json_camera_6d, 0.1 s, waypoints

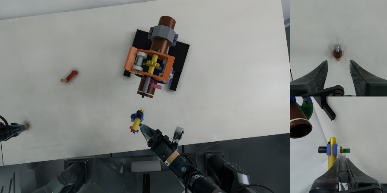R -3 123 560, -65 -59 49, 3 62 78, 12. L -553 142 643, 3 3 100, 97 -24 -2, 47. Camera 696, -1 -2 -100
{"right": {"position": [-0.003, 0.123, 0.560], "rotation": [0.763, -0.518, 0.388, 0.027, 0.624, 0.781], "gripper": 0.012}, "left": {"position": [-0.553, 0.142, 0.643], "rotation": [-0.241, -0.970, 0.037, 0.970, -0.241, -0.017], "gripper": 0.047}}

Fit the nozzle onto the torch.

{"right": {"position": [-0.003, 0.123, 0.560], "rotation": [0.762, -0.513, 0.395, 0.021, 0.629, 0.777], "gripper": 0.000}, "left": {"position": [-0.556, 0.140, 0.643], "rotation": [-0.233, -0.972, 0.032, 0.972, -0.234, -0.011], "gripper": 0.047}}
